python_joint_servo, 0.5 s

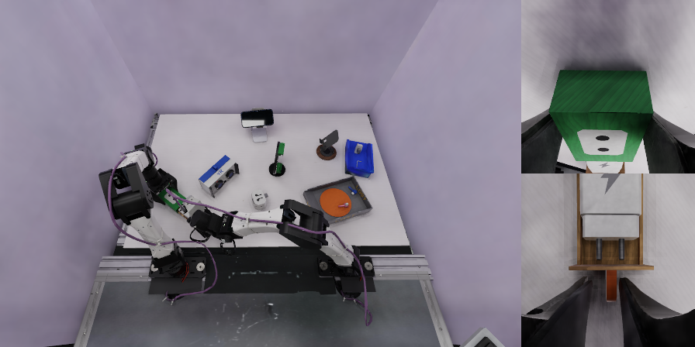R joints 79 129 89 -5 20 16, 162 231 25, 48 58 -66, 79 -61 3, 25. L joints 21 108 69 -52 0 -33, 286 390 22, -1 0 -100, 81 -59 -1, 64. Camera -173 11 951, 52 -1 -85, -1 -100 0
right.servo_j([1.370, 2.248, 1.561, -0.093, 0.345, 0.284])
right.gripper.move(0.025)
left.servo_j([0.358, 1.888, 1.211, -0.914, 0.002, -0.577])
left.gripper.move(0.064)

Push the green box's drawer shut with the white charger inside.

right.servo_j([1.309, 2.444, 1.911, -0.236, 0.286, 0.252])
right.gripper.move(0.024)
left.servo_j([0.358, 1.888, 1.211, -0.913, 0.002, -0.574])
left.gripper.move(0.023)
